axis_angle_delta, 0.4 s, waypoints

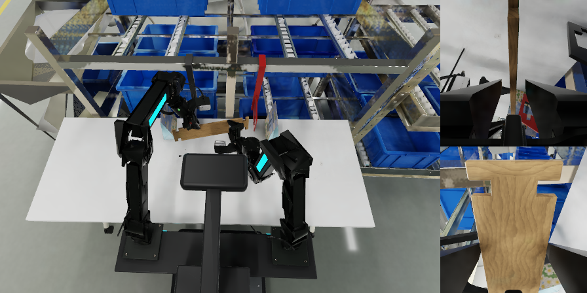R 416 -38 156, 87 45 -19, -19 -5 -98, 70. L 405 91 191, -9 -46 -89, 95 22 -20, 29. Camera -115 -28 1004, 46 3 -89, 3 -100 -1

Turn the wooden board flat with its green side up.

right rotation: 0.47 -0.34 -0.81 0.1; gripper: 2.8
left position: -0.4 -2.9 -4.9; rotation: -0.27 -0.94 -0.22 0.8; gripper: 3.0
